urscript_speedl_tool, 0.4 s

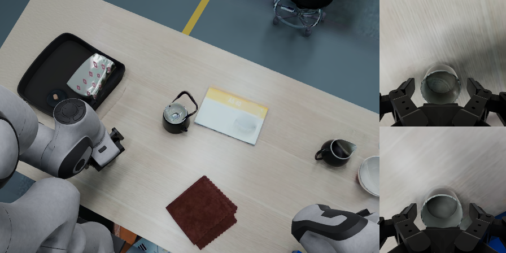R 392 996 33, 0 100 -1, 43 0 -90, 82. L -260 989 291, 1 100 -1, -73 0 -68, 80. Camera 1024, 0 93 36, 100 0 0

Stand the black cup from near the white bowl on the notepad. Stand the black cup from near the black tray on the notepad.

speedl(in_tool([0.000, 0.000, 0.002, 0.00, 0.01, -0.01]), a=5) # right
rq_move(143) # right
speedl(in_tool([0.001, 0.000, 0.009, 0.00, -0.01, 0.00]), a=5) # left
rq_move(148) # left
